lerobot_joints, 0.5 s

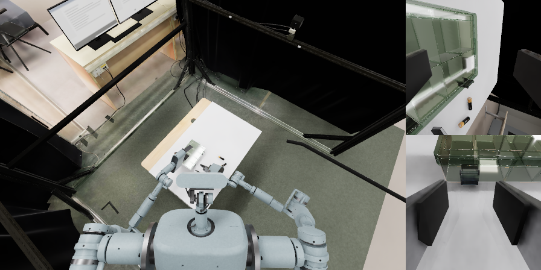R joints -22 70 29 -89 26 29 2, 453 27 39, 48 67 -57, 82 -58 0, 47. L joints -127 -93 124 -104 4 38 -84, 560 109 100, 72 -49 -49, 38 -31 87, 87. Camera 61 -11 1350, 45 1 -89, 2 -100 -1
{"right_j1.pos": -22.4, "right_j2.pos": 70.4, "right_j3.pos": 28.6, "right_j4.pos": -89.1, "right_j5.pos": 26.2, "right_j6.pos": 28.8, "right_j7.pos": 2.5, "right_grip.pos": 54, "left_j1.pos": -127.2, "left_j2.pos": -93.3, "left_j3.pos": 123.7, "left_j4.pos": -104.1, "left_j5.pos": 4.3, "left_j6.pos": 38.0, "left_j7.pos": -84.2, "left_grip.pos": 99}

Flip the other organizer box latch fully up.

{"right_j1.pos": -22.4, "right_j2.pos": 71.4, "right_j3.pos": 28.5, "right_j4.pos": -87.9, "right_j5.pos": 26.1, "right_j6.pos": 28.1, "right_j7.pos": 2.4, "right_grip.pos": 54, "left_j1.pos": -127.2, "left_j2.pos": -93.3, "left_j3.pos": 123.7, "left_j4.pos": -104.1, "left_j5.pos": 4.3, "left_j6.pos": 38.0, "left_j7.pos": -84.2, "left_grip.pos": 100}
